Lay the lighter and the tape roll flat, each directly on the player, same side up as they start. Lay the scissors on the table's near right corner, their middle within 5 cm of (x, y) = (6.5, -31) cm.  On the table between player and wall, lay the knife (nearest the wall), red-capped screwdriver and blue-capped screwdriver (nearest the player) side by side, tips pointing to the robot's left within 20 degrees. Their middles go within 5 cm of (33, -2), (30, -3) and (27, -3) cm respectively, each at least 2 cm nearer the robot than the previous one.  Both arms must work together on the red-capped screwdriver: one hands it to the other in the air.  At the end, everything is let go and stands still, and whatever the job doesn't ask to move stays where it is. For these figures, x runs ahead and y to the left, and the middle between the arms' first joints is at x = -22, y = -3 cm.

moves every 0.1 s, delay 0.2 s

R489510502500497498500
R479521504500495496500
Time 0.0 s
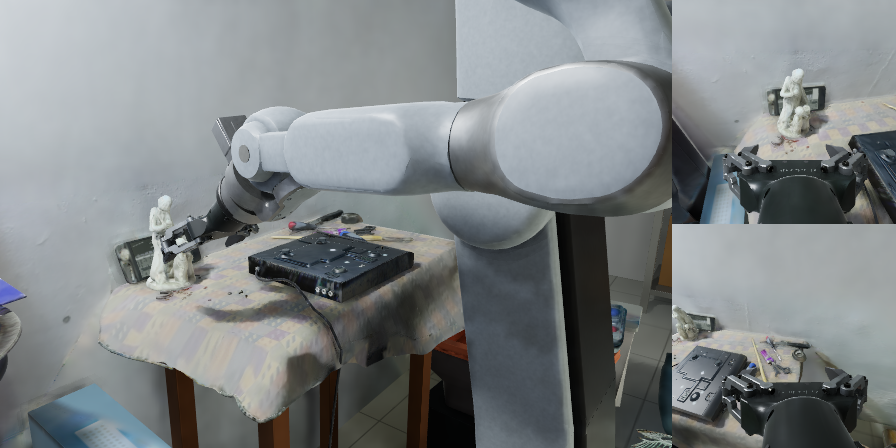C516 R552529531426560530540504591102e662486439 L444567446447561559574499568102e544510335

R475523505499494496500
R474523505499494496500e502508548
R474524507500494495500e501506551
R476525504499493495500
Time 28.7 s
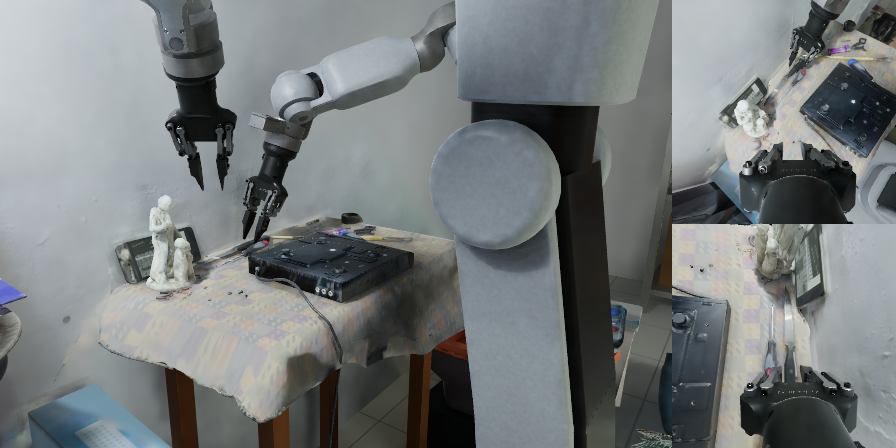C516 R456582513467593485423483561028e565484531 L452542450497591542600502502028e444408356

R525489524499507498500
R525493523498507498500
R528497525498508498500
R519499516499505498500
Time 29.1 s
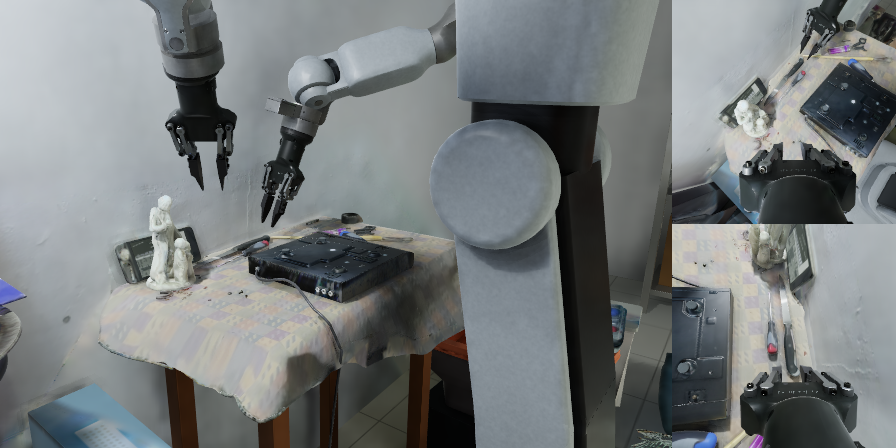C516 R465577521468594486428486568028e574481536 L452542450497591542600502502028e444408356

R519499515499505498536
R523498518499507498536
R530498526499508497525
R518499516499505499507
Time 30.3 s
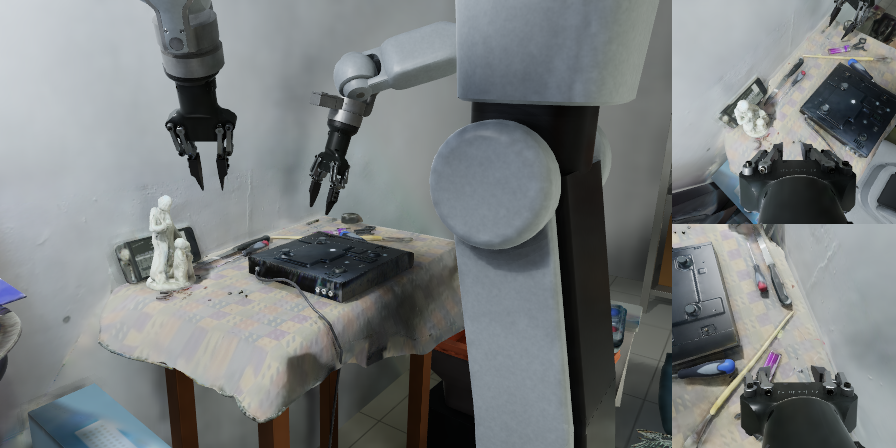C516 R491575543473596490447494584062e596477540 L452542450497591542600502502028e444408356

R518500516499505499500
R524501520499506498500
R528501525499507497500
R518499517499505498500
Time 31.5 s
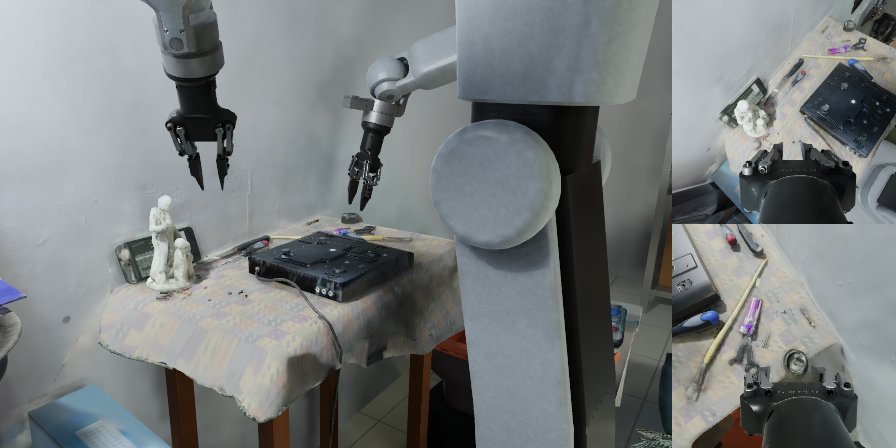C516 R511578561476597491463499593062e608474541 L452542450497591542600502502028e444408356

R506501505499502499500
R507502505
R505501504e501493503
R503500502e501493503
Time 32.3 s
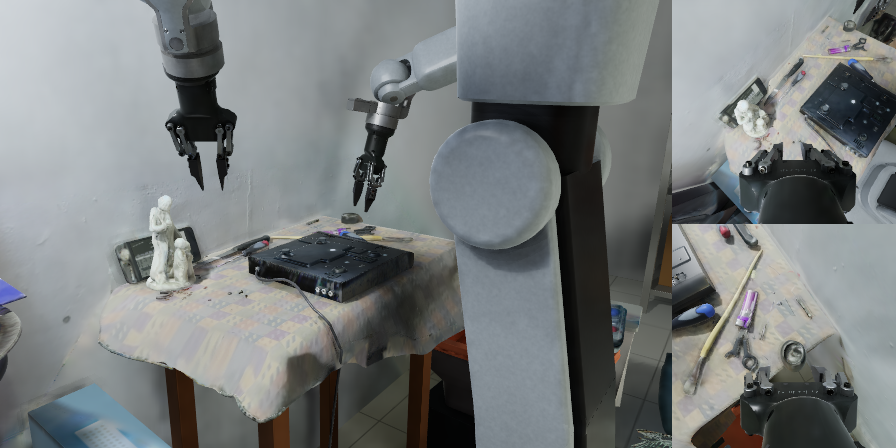C516 R514580563477597491465501594062e608472542 L452542450497591542600502502028e444408356

hold
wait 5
R491507498
R482513495
R482515493
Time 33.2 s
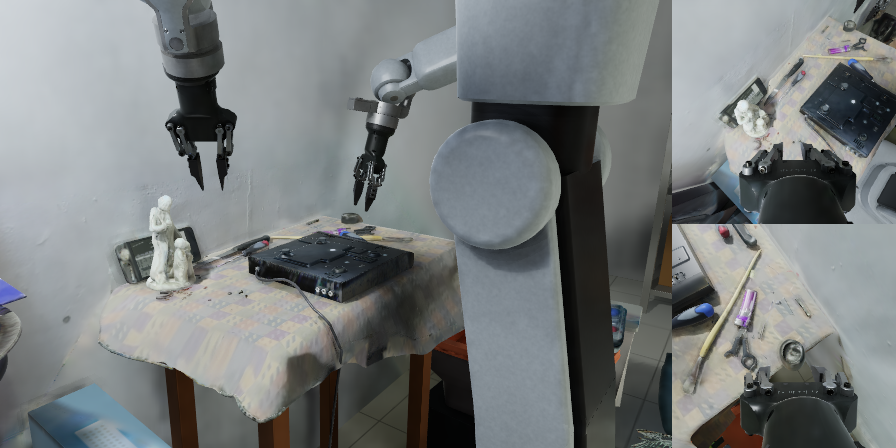C516 R514580563477597491465500594062e607472542 L452542449497591542600502502028e444408356

R489513495
R496510500
R499508499
R500505498500500500469
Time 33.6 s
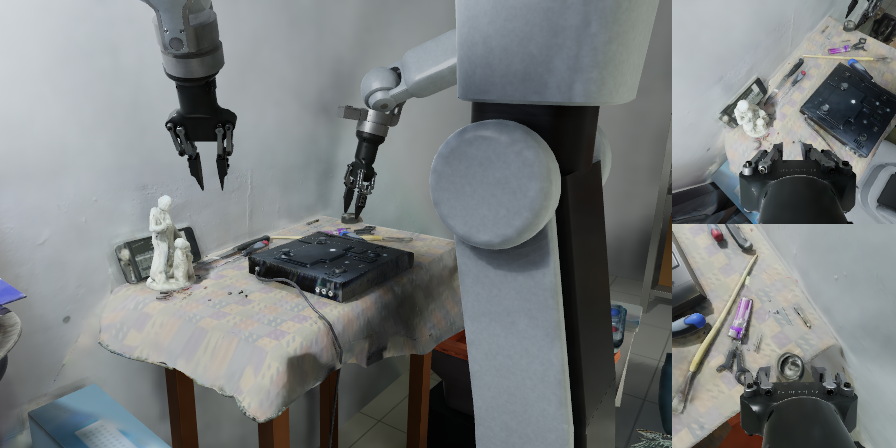C516 R508584562477597491465500594062e602475541 L452542449497591542600502502028e444408356

R500503498500500500469
R500502498500500500478
R500501499500500500488
R500502499500500500488
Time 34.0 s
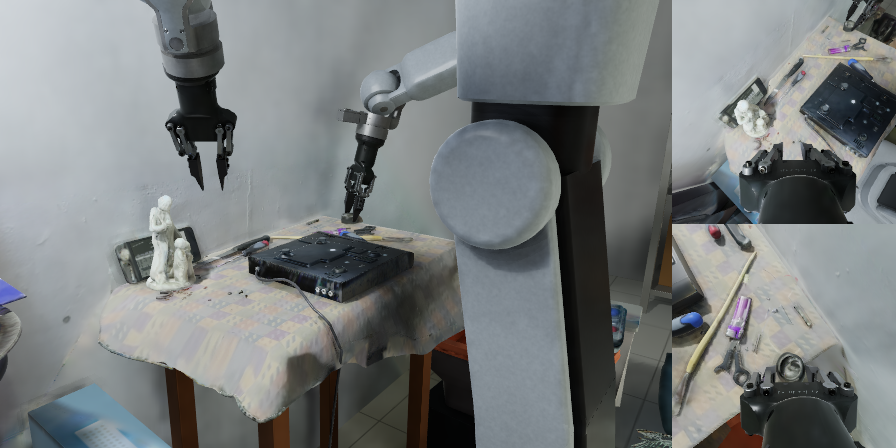C516 R508586562477597491465500594045e601476541 L452542449497591542600502502028e444408356

R500502498500500500488
R500496498
R500491499
R501483500
R500476501
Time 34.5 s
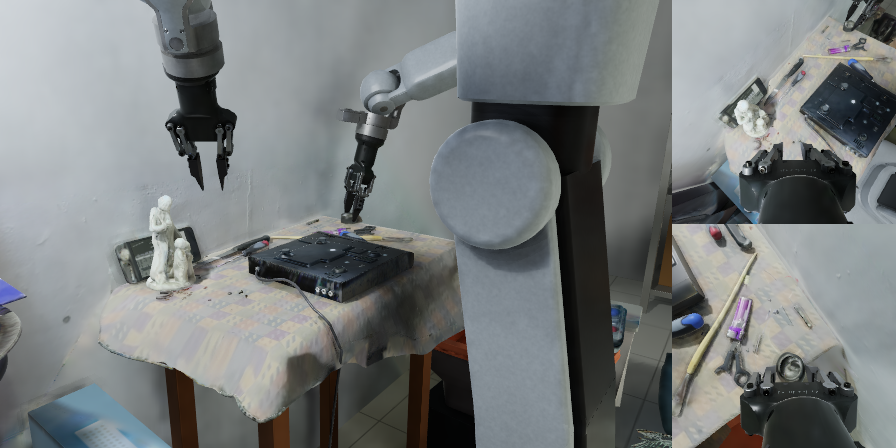C516 R508585561477597491465500594045e602476541 L452542449497591542600502502028e444408356

R499474501e505484507
R498474500e504484506
R500485501
R499494500
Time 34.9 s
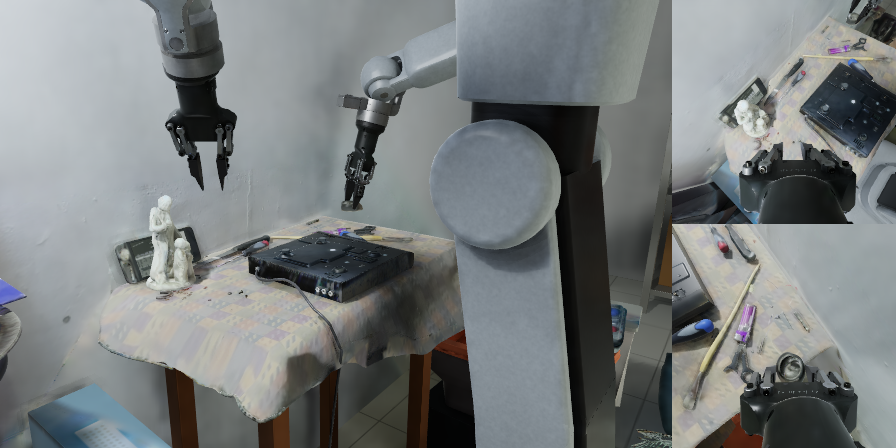C516 R508577561477597491466500594045e604472542 L452542449497591542600502502028e444408356

hold
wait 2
R499495485500503500490
R497490472500506500490
R494488463500506500490
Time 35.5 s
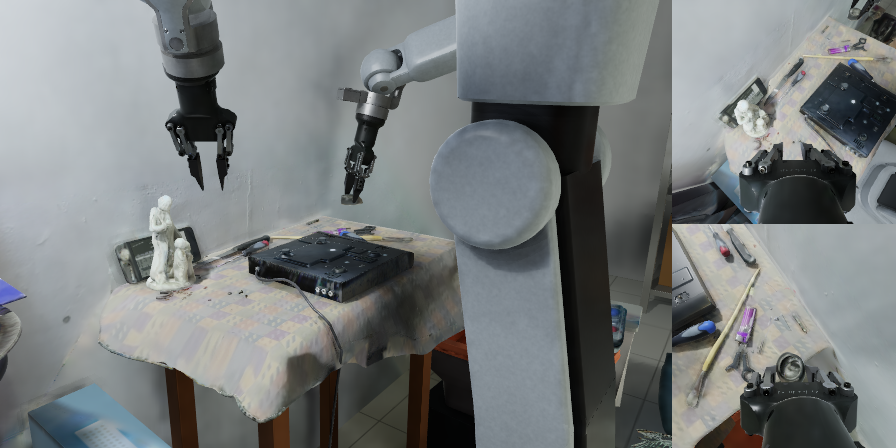C516 R508574561477597492467500594045e604468544 L452542449497591542600502502028e444408356

R501489468502505498490
R502489470502505498490
R500491468501505499490
R496494465501505500490
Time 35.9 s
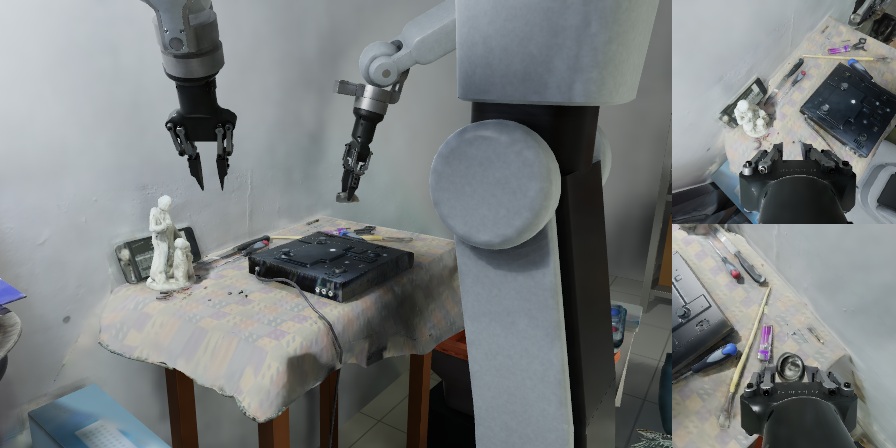C516 R505569548475597494478500598045e601452548 L452542449497591542600502502028e444408356

R496497463500506500490
R496498462500506499490e485491501
R496498463500506499490e485496500
R494499462500506500490
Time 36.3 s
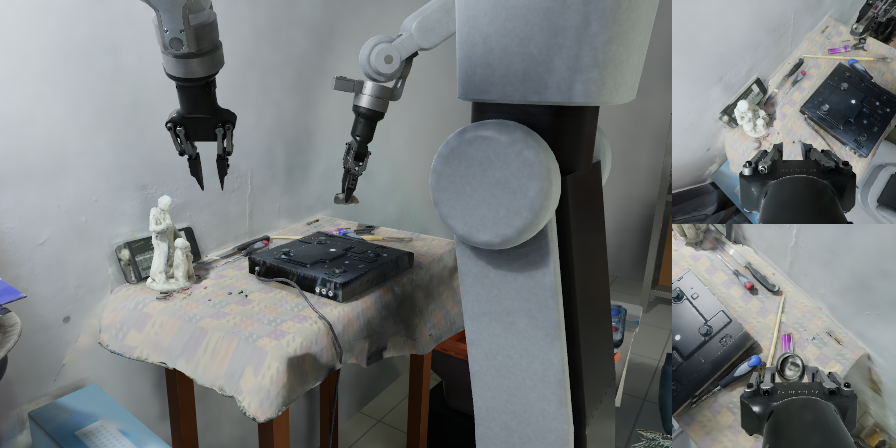C516 R503567534476597497489500599045e597445550 L452542449497591542600502502028e444408356

R495500462500507501490
R495501460499507501490
R495500459499507500490e476500499
R494500461499507500490e470496498
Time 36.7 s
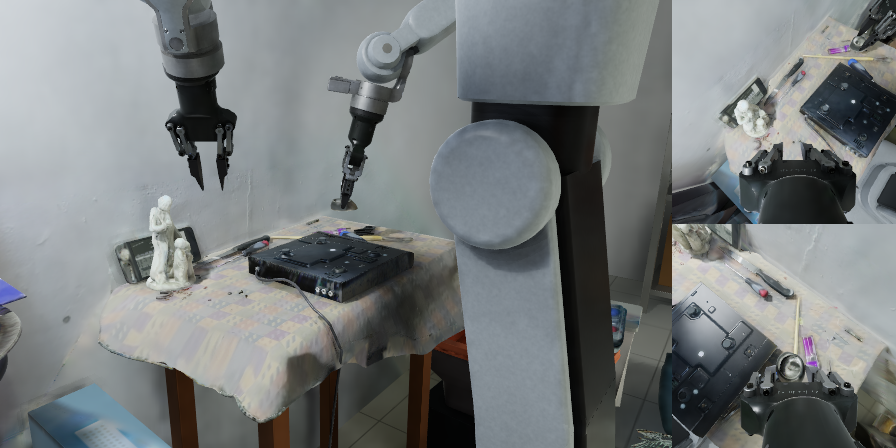C516 R501567521476597501500499600045e591446550 L452542449497591542600502502028e444408356

R495500463500506500490
R495501463501507500490
R496501460500507500490
R495502459499506500490
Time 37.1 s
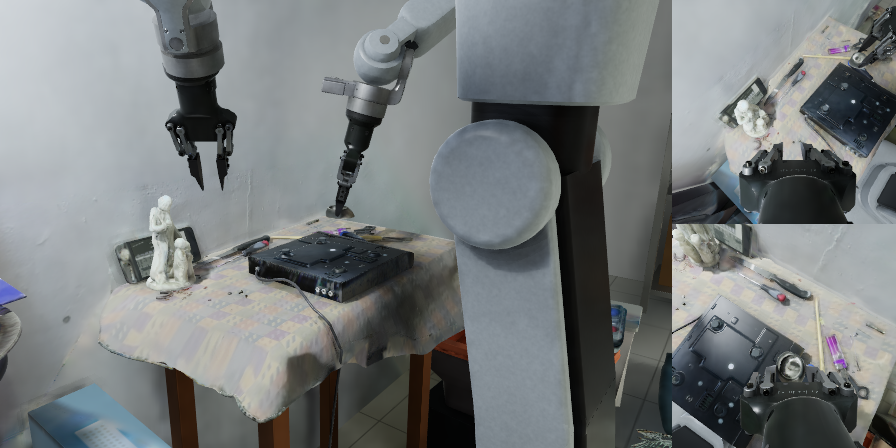C516 R499568507476597504513499599045e582447549 L452542449497591542600502502028e444408356

R495504462499506500490e474513492
R495504465499506500490e476514491
R497502480
R498507486
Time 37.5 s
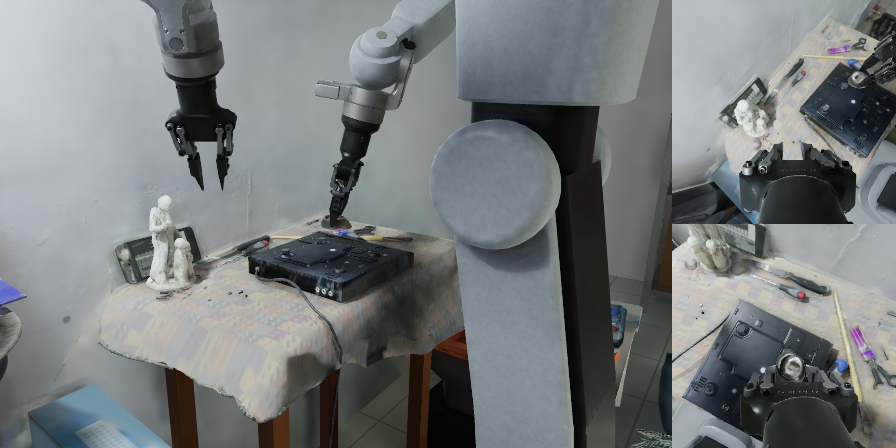C516 R497569492477597506523499597045e573453546 L452542449497591542600502502028e444408356

R498510488
R499512487
R498510490
R499508493
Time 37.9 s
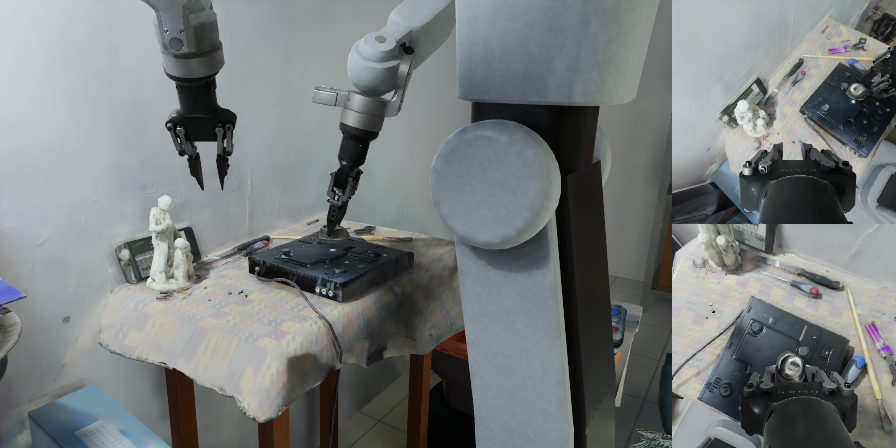C516 R496571485477597506525500597045e568457544 L452542449497591542600502502028e444408356

R499506494
R499505496
R500506498
R500507500
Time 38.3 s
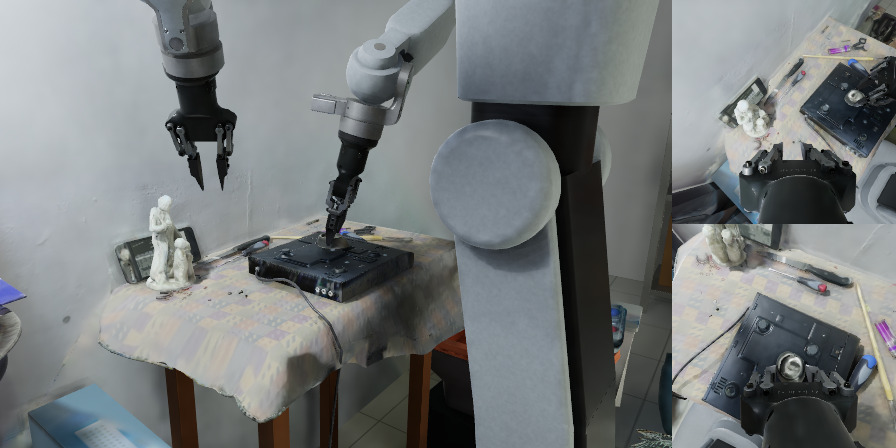C516 R495574482477597506525500597045e566459542 L452542449497591542600502502028e444408356

R500507500
R500506499
R500504499e502507499
R500502499e503506499
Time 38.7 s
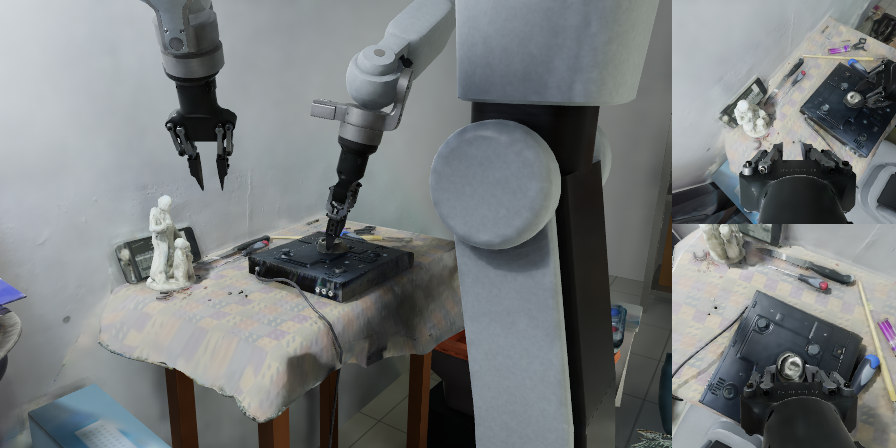C516 R495576483477597506525500597045e565461542 L452542449497591542600502502028e444408356

hold
hold
hold
hold
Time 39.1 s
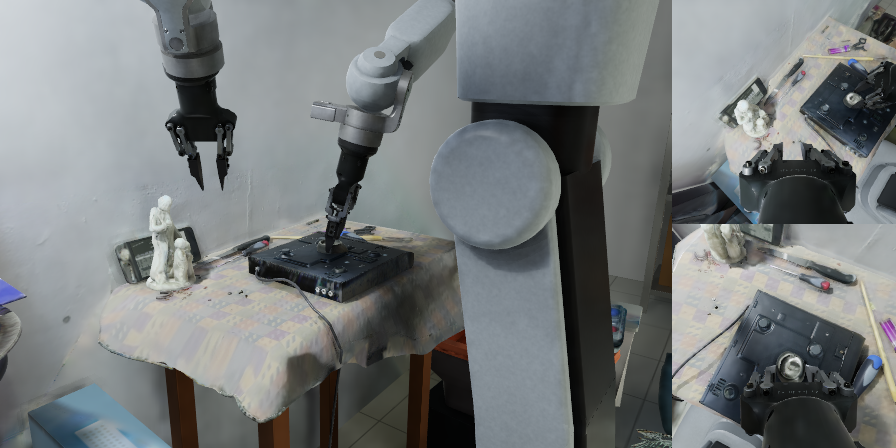C516 R495577482477597506525500597045e566462542 L452542449497591542600502502028e444408356

R500501500500500500514
R500501500500500500512
R502490500500500500509
R502478499
R502477513500496501500
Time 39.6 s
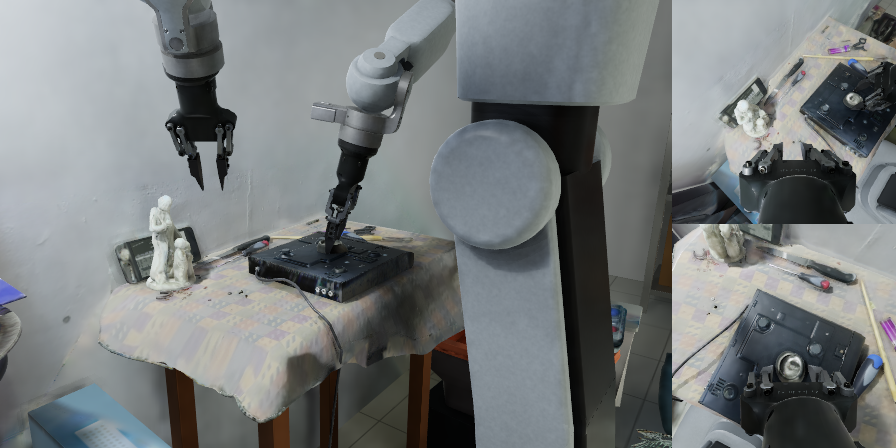C516 R496577482477597506525500597054e566462542 L452542449497591542600502502028e444408356

R502482527500493501500
R503489531501495500500
R503494530501493500500
R504497533500491501500
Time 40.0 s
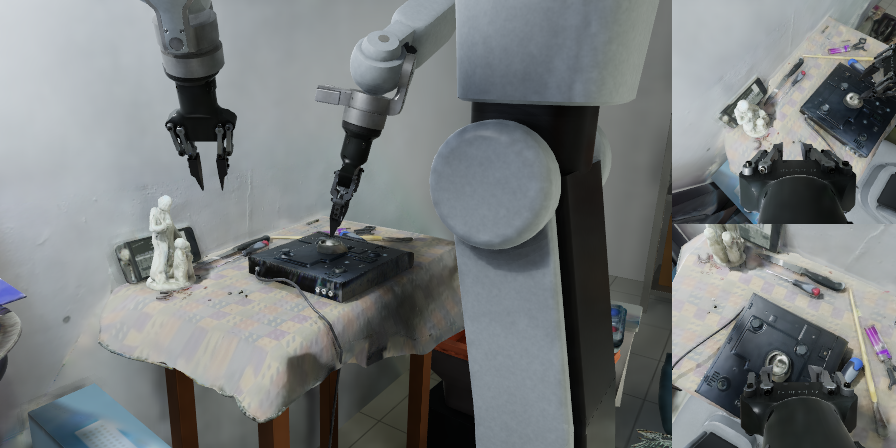C516 R497570488477597504519500598055e572455545 L452542449497591542600502502028e444408356

R505499537500493500500
R505499536501494500482
R504499537501492500482
R505499535500493500487e506472503
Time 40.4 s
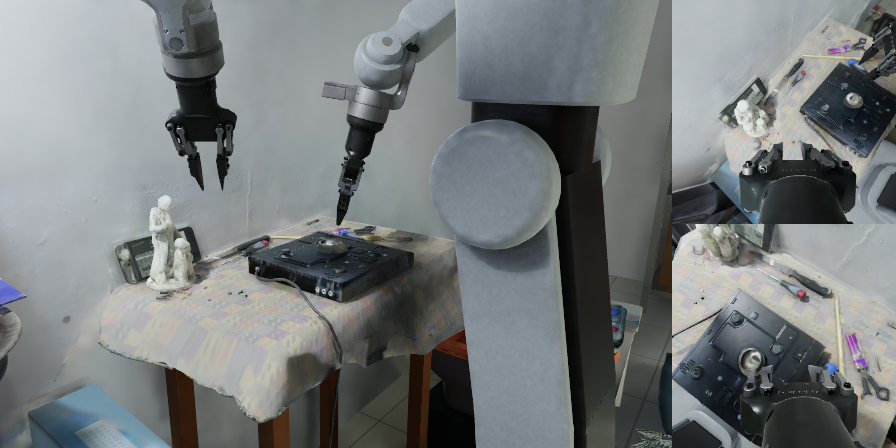C516 R500569500476597501506501600053e580449548 L452542449497591542600502502028e444408356

R504499537501493500500e502470502
R504498539502491500500
R505499536501493500500
R505504536501494500500
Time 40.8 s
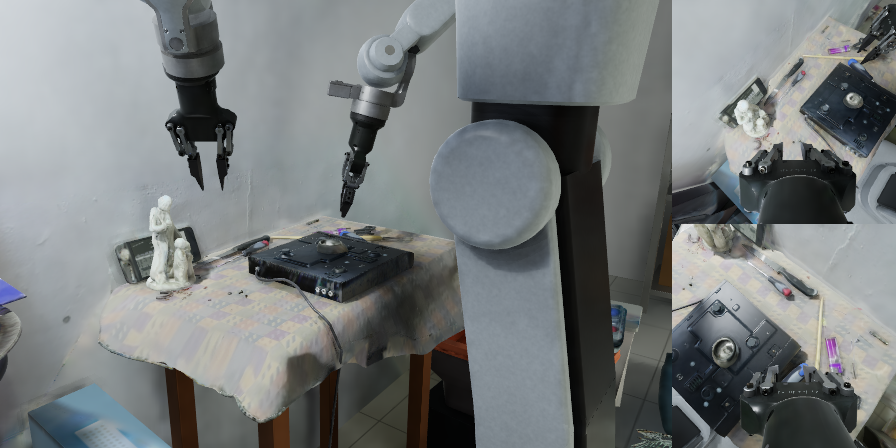C516 R502569513476597498493501600038e584440550 L452542449497591542600502502028e444408356

R503508533500494500500e491482499
R502509530500495500500e485482498
R501510525502496500500
R499511517501498500500
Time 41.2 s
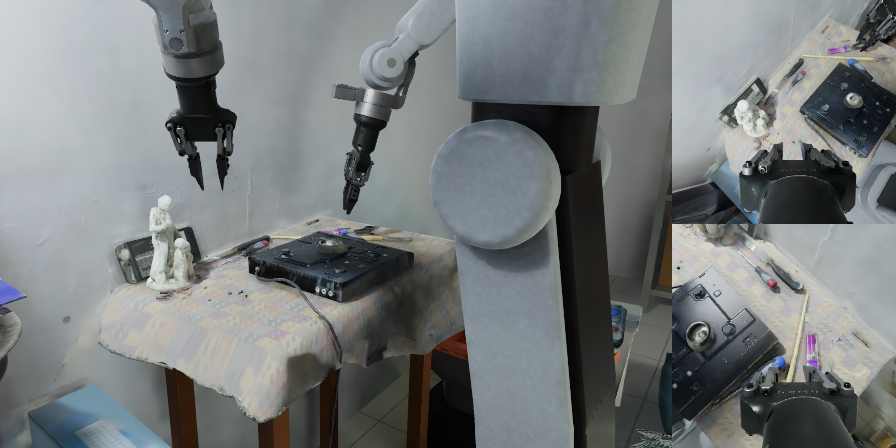C516 R504571526476597495484501599038e585436550 L452542449497591542600502502028e444408356

R499512510500498500500
R499510507e486497498
R500508506500499500500e486495497
R500505505
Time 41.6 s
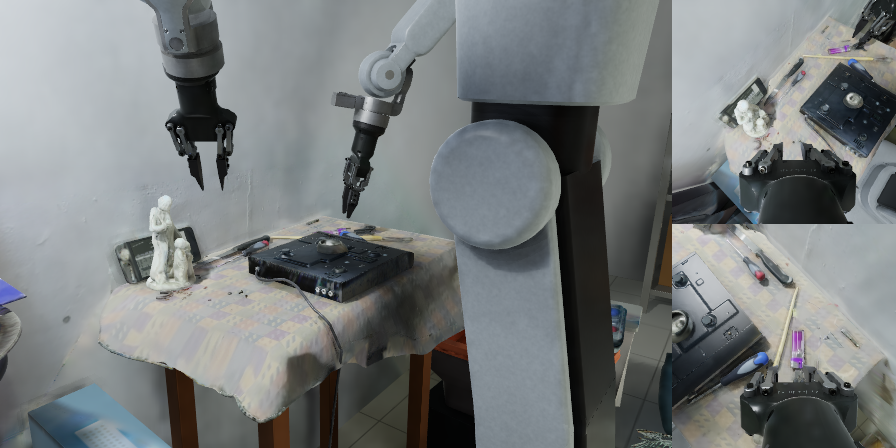C516 R504576532476597495481500598038e581435549 L452542449497591542600502502028e444408356

R498503506501499501500
R498504504
R500505503500498500500
R499505503e490498498
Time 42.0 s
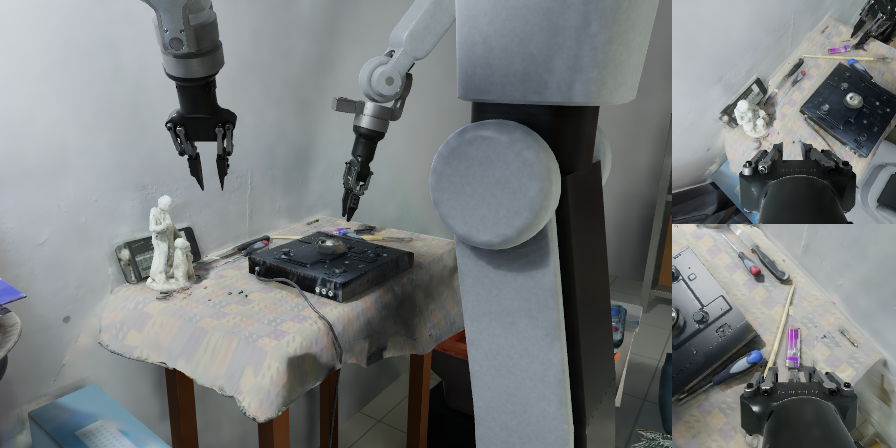C516 R504578535476597495479500598038e578434549 L452542449497591542600502502028e444408356

R498503502e490496498
hold
R498498500
R498498499
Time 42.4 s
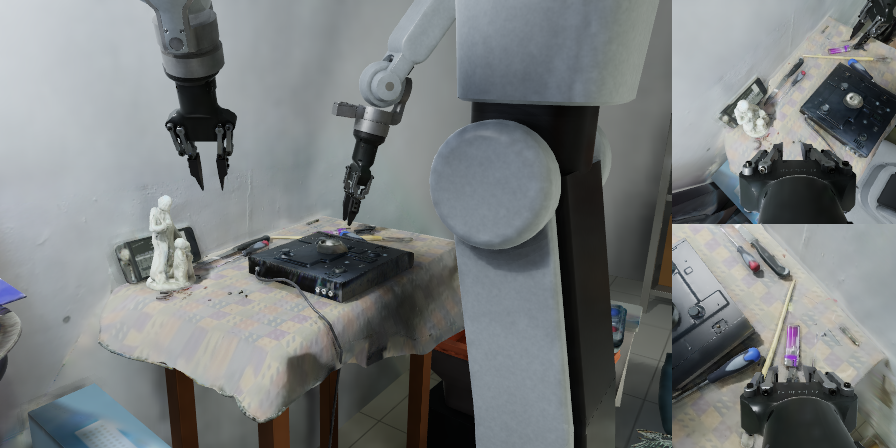C516 R505580536476597495478500598038e575434548 L452542449497591542600502502028e444408356

R498498499
hold
hold
hold
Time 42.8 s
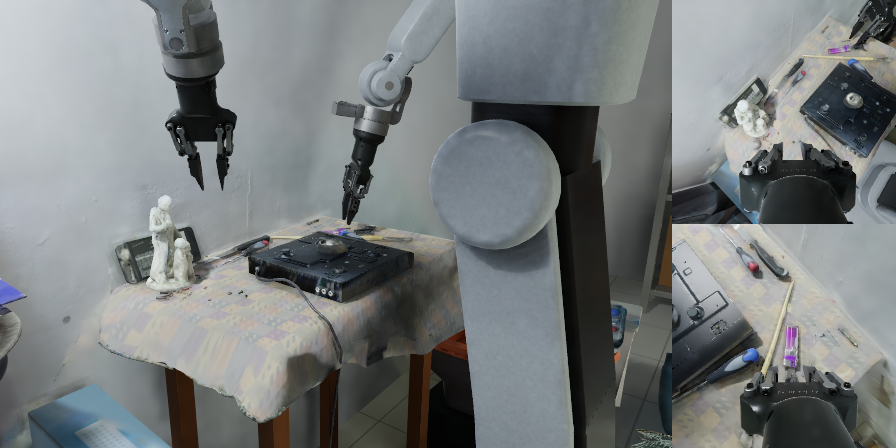C516 R504580536476597495478499598038e575434548 L452542449497591542600502502028e444408356

hold
R490507497500505500500
R480513495500510500500
R482515495500506500500
R488513498
R494510502
R497506501
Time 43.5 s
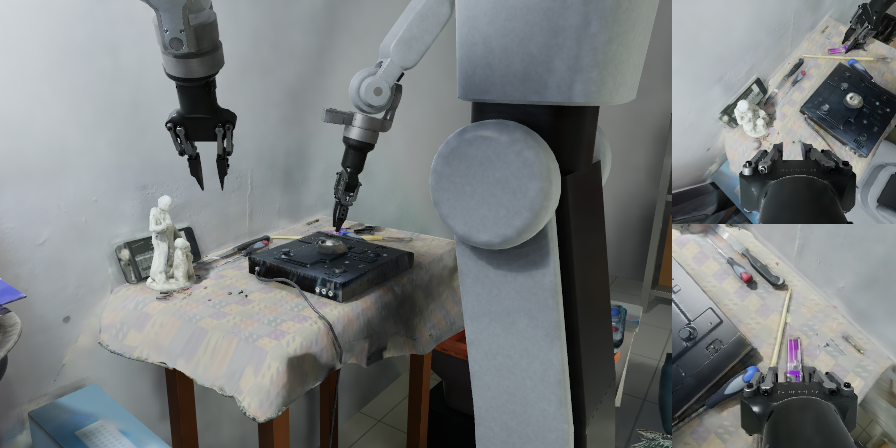C516 R498584534476597497486500599038e570438547 L452542449497591542600502502028e444408356

R499503500500500500473
R499501500500500500473
R499501500500500500481
R499501500500500500490
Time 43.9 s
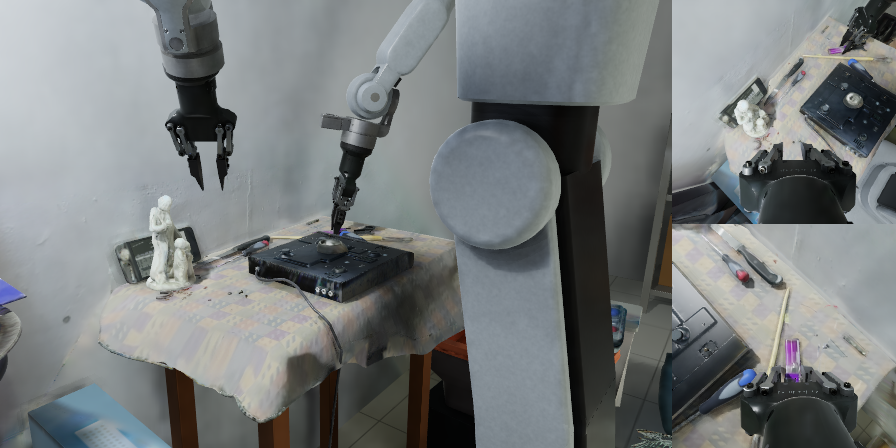C516 R497586534476597497486500599026e569440547 L452542449497591542600502502028e444408356

R499500500500500500490
R500500500500500500490
R500496500
R500491500
R500482501
R500476502e504479501
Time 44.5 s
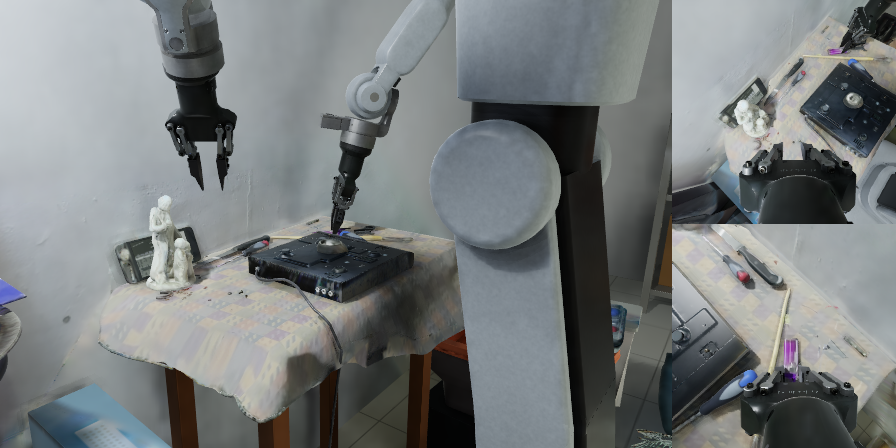C516 R497585534476597497486500599021e569439547 L452542449497591542600502502028e444408356

R499474501e504477501
R500476501
R501486501
R502495502
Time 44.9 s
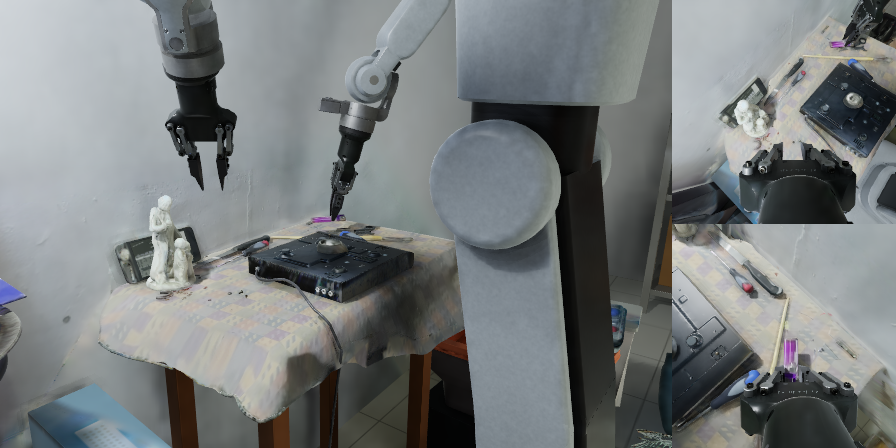C516 R496577534476597497486500599021e570433547 L452542449497591542600502502028e444408356

R503500501
R502500501
hold
R501500501
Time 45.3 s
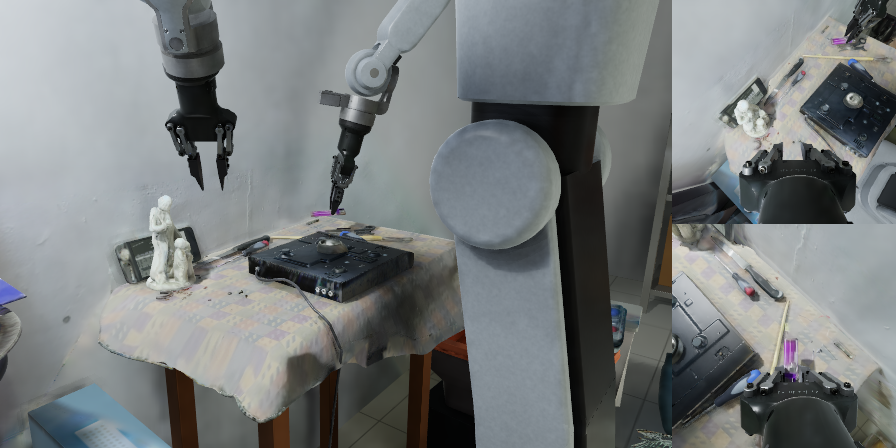C516 R497574534476597497486500599021e572431547 L452542449497591542600502502028e444408356

R501499501
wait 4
R499495486500505500490
R498489473500510500490
R496486462499509500490
R495487461499509501490
R495490461499511501490
R496492462499510501490e487500496
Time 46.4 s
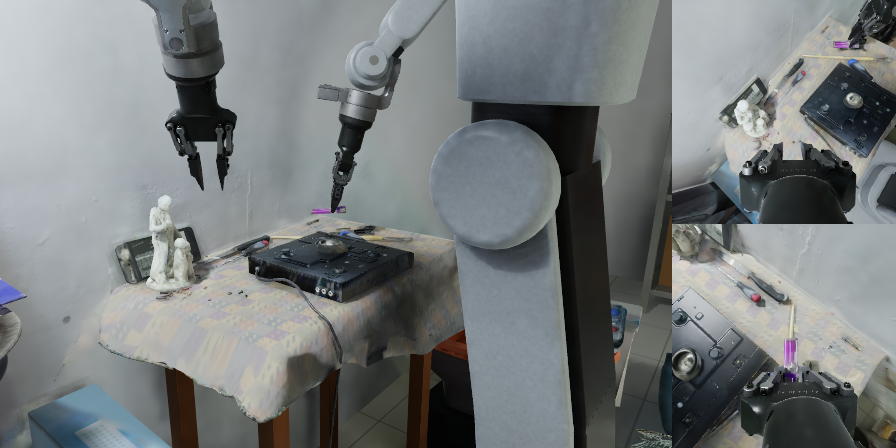C516 R496571525476597501500499600021e572431547 L452542449497591542600502502028e444408356

R496496462499509500490e483504495
R496499462500511500490
R495500465499510501490
R497501462499509500490
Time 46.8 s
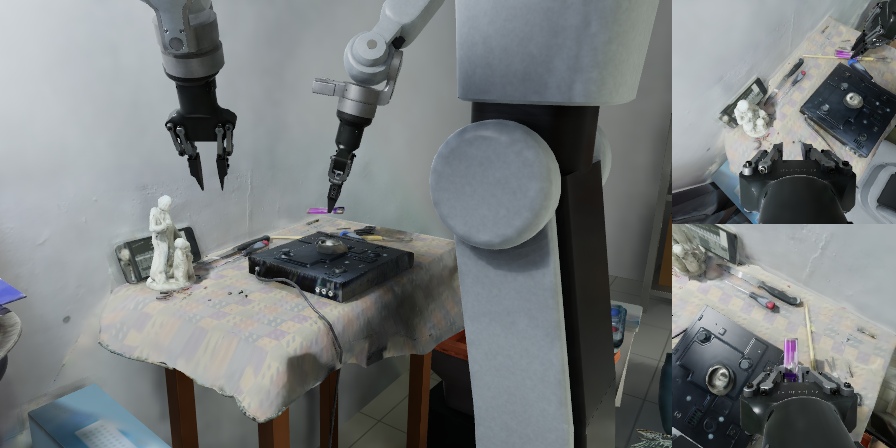C516 R495568512476597506518499598021e568432546 L452542449497591542600502502028e444408356

R496501463500512500490
R496501462499509501490e485522494
R496501463499509501490e487525493
R497501462499512500490
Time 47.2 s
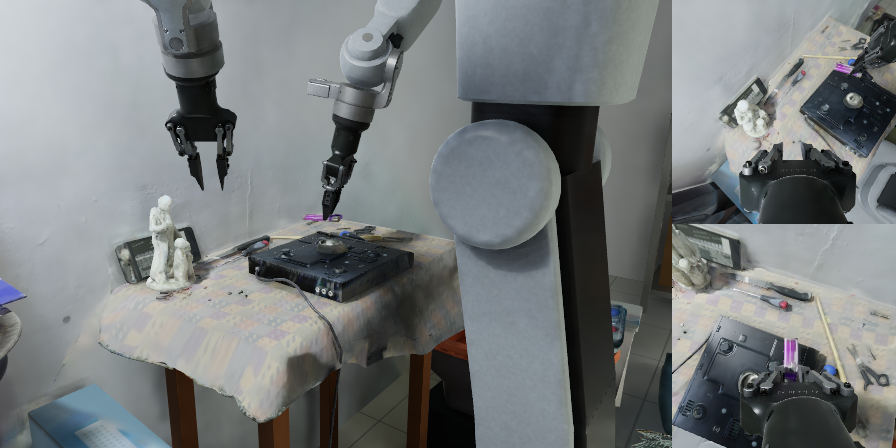C516 R493568499477597510534499594021e561438544 L452542449497591542600502502028e444408356

R496500462498510500490
R496502463499510500490
R496503465499511500490
R496503465499509501490e486529486
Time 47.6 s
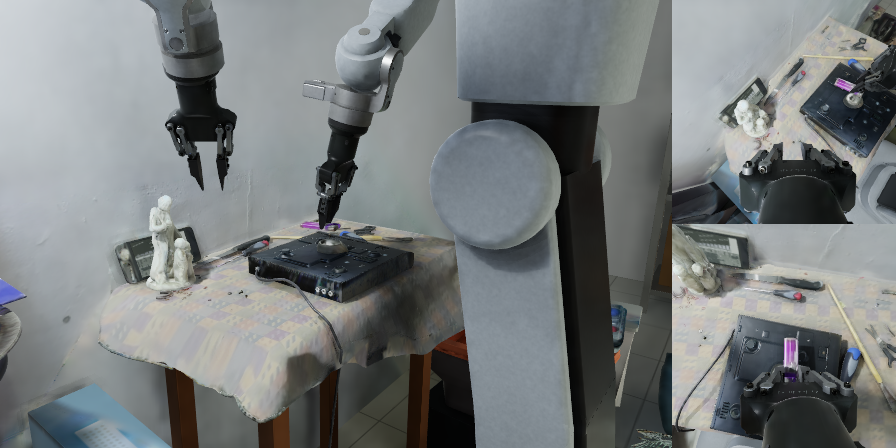C516 R492569486479597513549499587021e554447540 L452542449497591542600502502028e444408356

R496507476500505501490e493528489
R497512480
R497512487
R497510490500501500490
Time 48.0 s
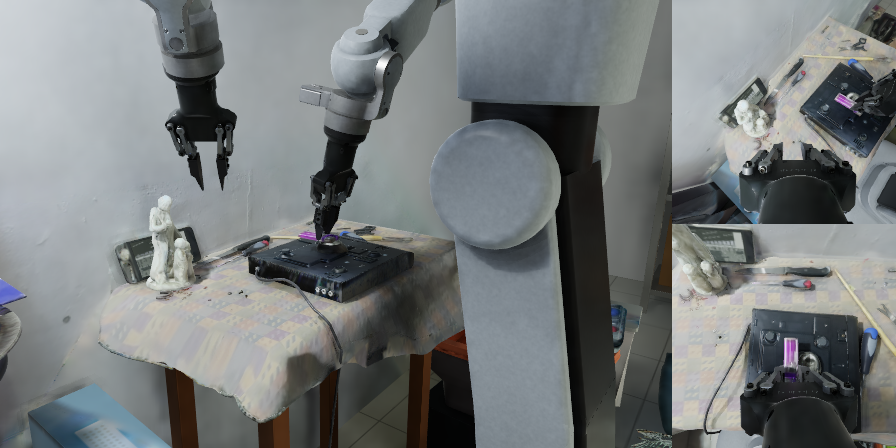C516 R491571475480597515558499582021e548457535 L452542449497591542600502502028e444408356

R498508492
R499506493e502514496
R499505495500501500490e504514498
R499505496
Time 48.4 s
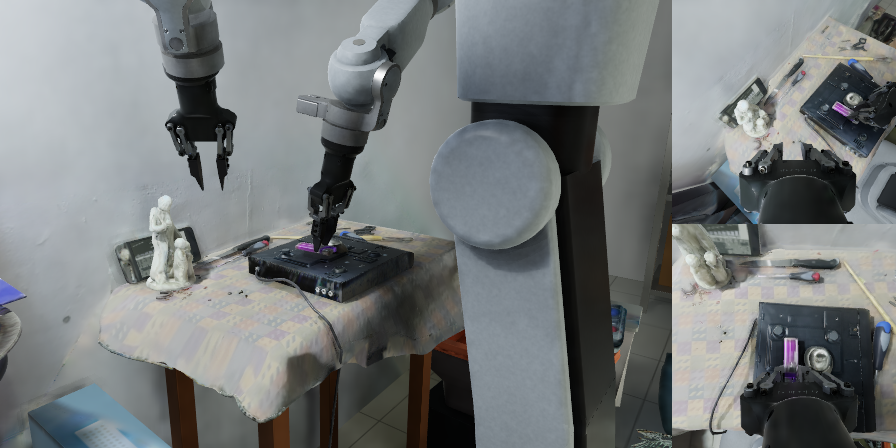C516 R490574471481597515558499581021e546461532 L452542449497591542600502502028e444408356

R498506499
R498506499
R499506498
R499504499e504507500
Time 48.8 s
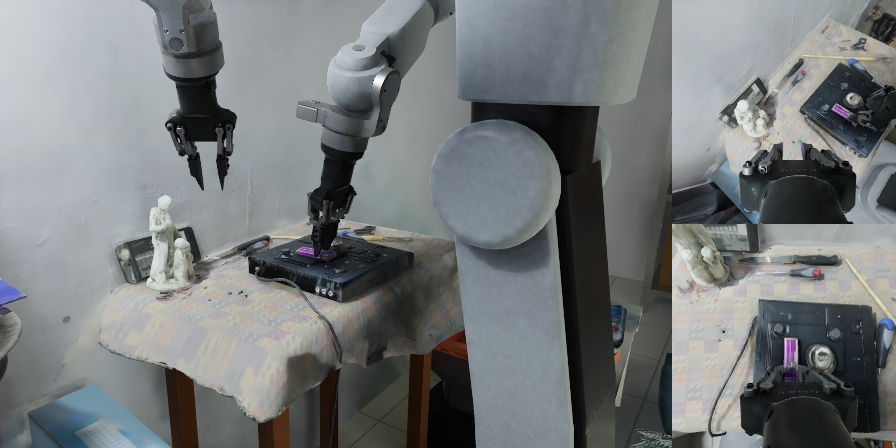C516 R490576470481597515559499581021e547464531 L452542449497591542600502502028e444408356

R499502499e504506500
hold
hold
hold
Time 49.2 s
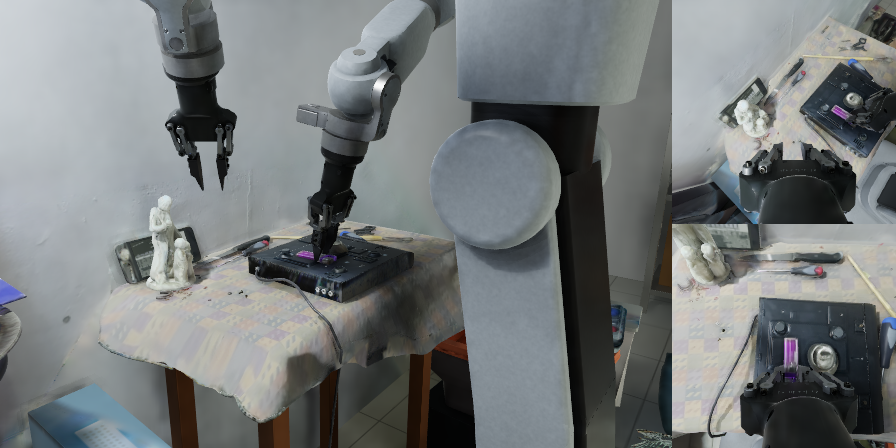C516 R490578470481597515559499581021e548466531 L452542449497591542600502502028e444408356

R499500500500500500514
R499500500500500500510
R501490499500500500507
R502479498
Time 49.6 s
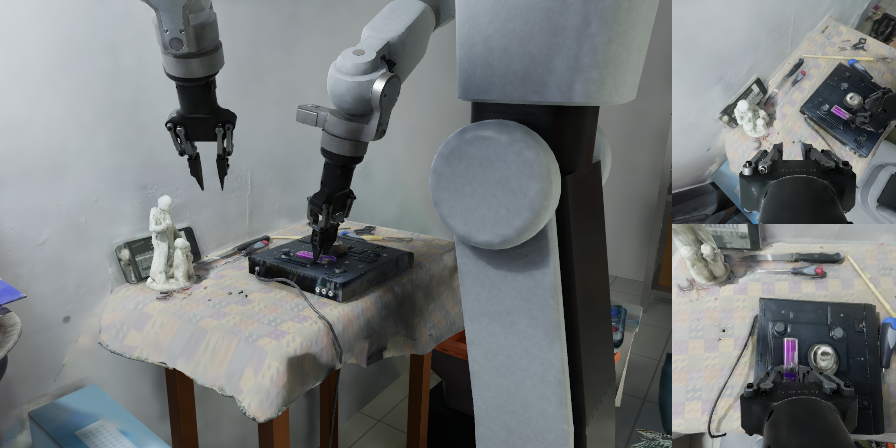C516 R490578470481597515559499581026e548466532 L452542449497591542600502502028e444408356

R506477510496501500500
R509482524492503499500
R511487531493504499500e543490526
R510492530492504500500e546495522
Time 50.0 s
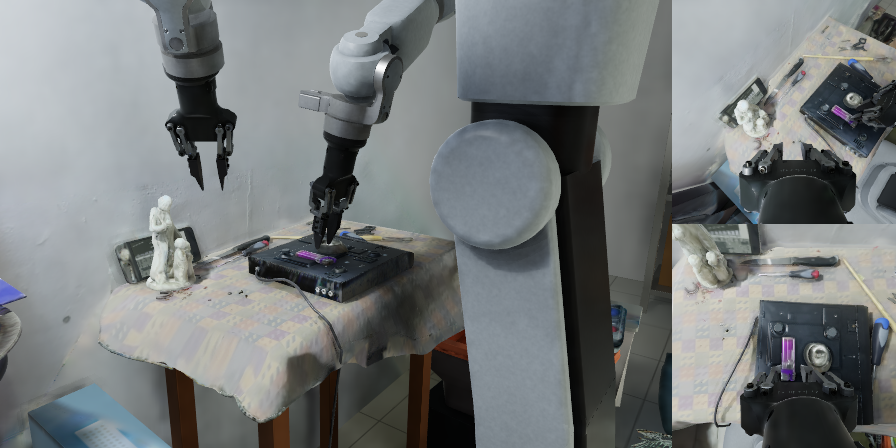C516 R492571472482598511560502580030e552463535 L452542449497591542600502502028e444408356

R512497529489504499500
R514500534490506498500
R512498537491506499514
R512498536490505499514e547497509
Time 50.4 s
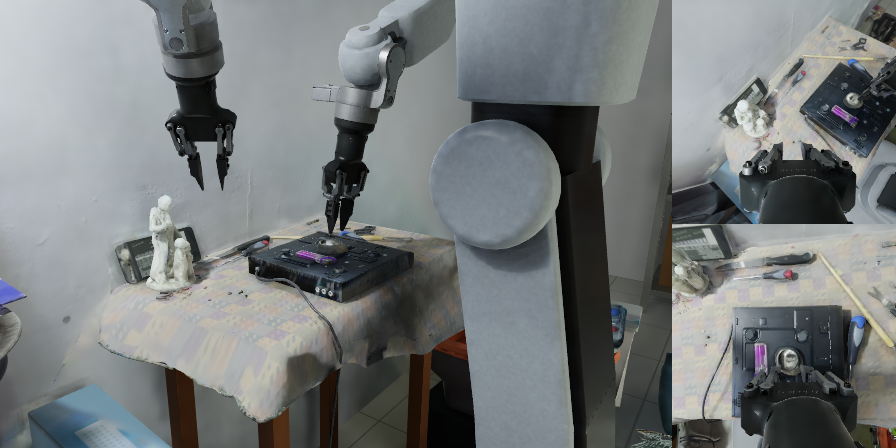C516 R498569484485599499564511576030e571459544 L452542449497591542600502502028e444408356

R512499537490505499509e545500506
R512501535490506499500
R513502535490506498500
R511501533491505498500
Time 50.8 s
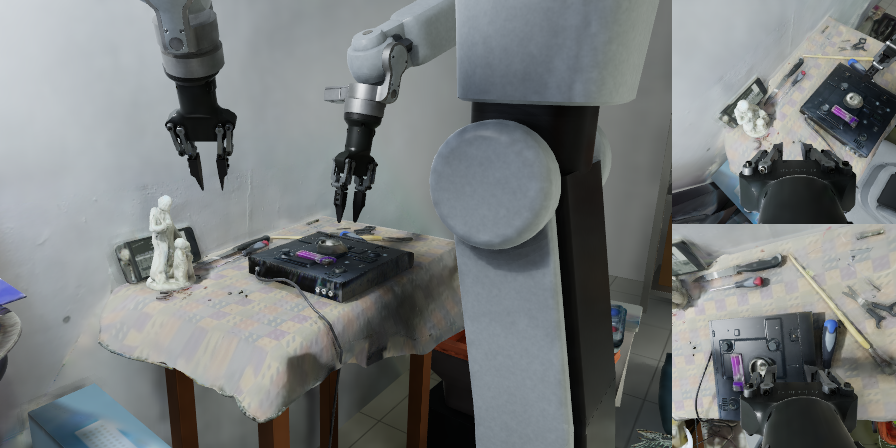C516 R503568498486598485569521570043e588457548 L452542449497591542600502502028e444408356

R505500524495504499500
R502505517497503500500e510504499
R502508511497501500500e507507498
R504511512497502500500
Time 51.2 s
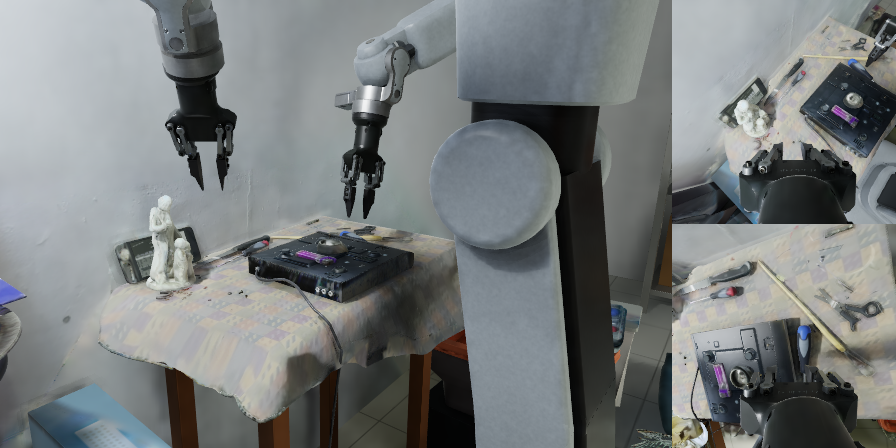C516 R507569508487596475573526563043e597455548 L452542449497591542600502502028e444408356

R503509509497502500500
R503507509
R502505507
R502504505498501500500
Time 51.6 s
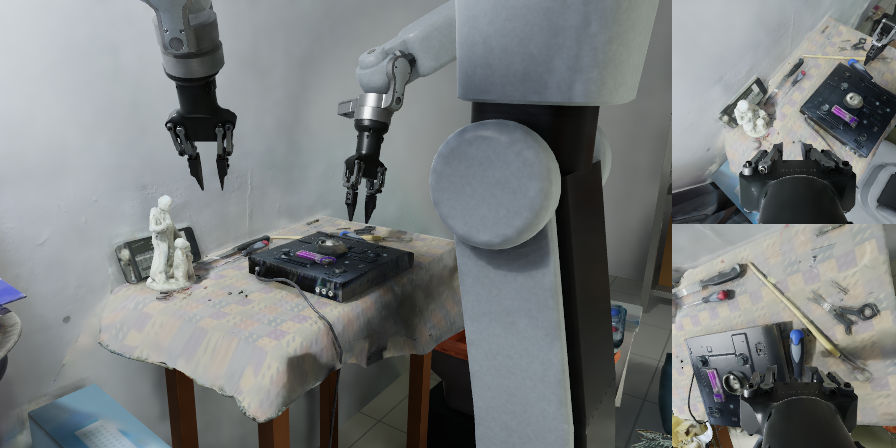C516 R508573512487595471574529561043e598457548 L452542449497591542600502502028e444408356

R502504504
R502505506e497496501
R501504504499501500500e495495501
R501503503
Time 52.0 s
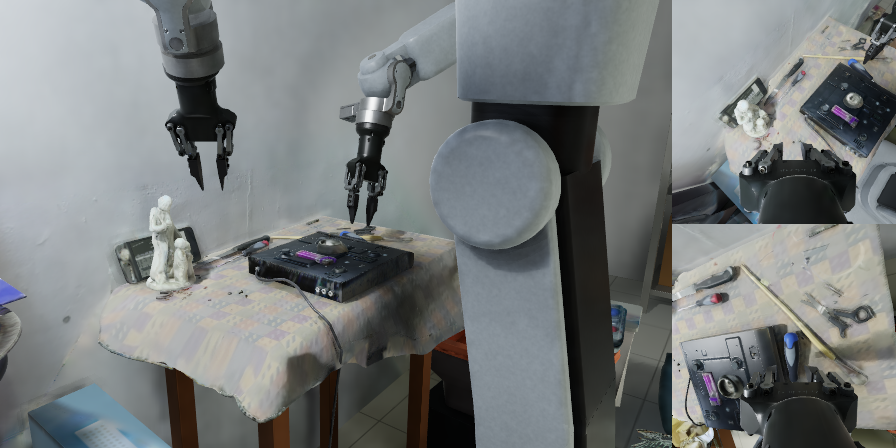C516 R509575514486594470575530560043e599458548 L452542449497591542600502502028e444408356

hold
hold
hold
hold
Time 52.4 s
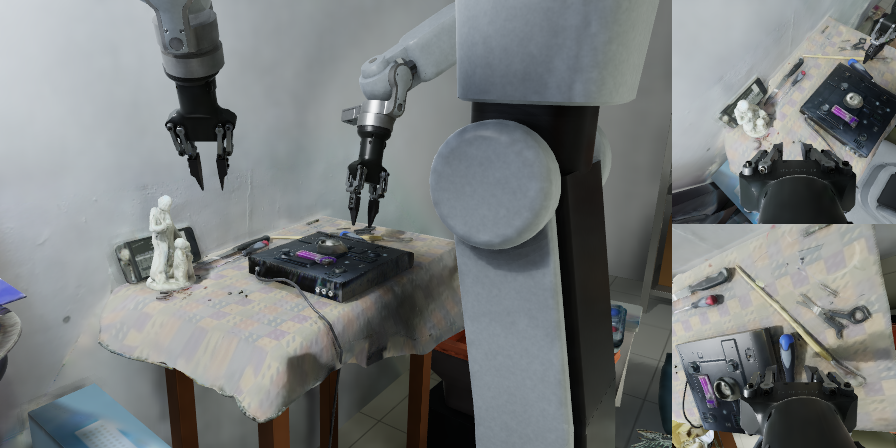C516 R510576515486594469575530559043e598457548 L452542449497591542600502502028e444408356

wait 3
R495510499502497497491
R491520498505495494491
R492520495503496496494
R497518495
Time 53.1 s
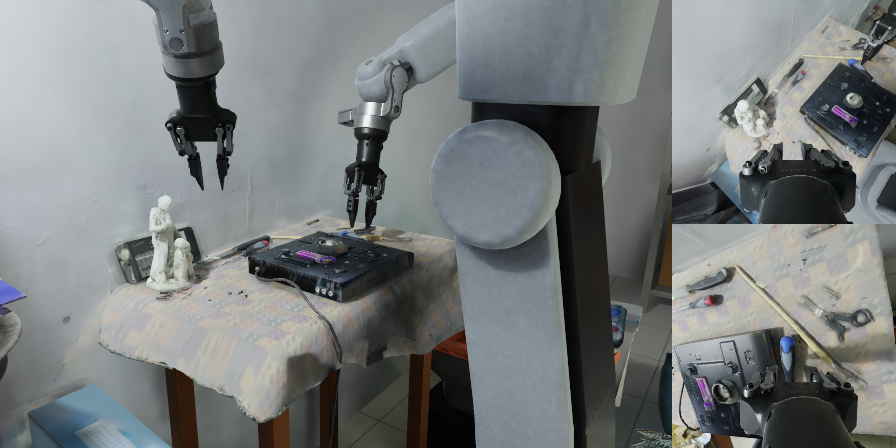C516 R508578515489595471574527561039e595457548 L452542449497591542600502502028e444408356

R501514500
R501509498
R500504499501500500477
R501502500501500499477
